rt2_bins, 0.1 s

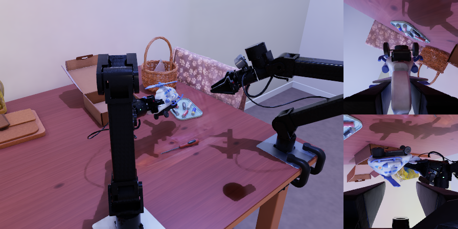R 211 -149 190, 59 69 -43, -70 69 16, 48. L 334 16 134, 39 -90 -18, 80 43 -42, 24. Camera -486 516 633, 71 -50 -50, -57 -82 0

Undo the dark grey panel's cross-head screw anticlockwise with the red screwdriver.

0 132 139 117 128 124 143 122 131 125 131 115 165 123 255
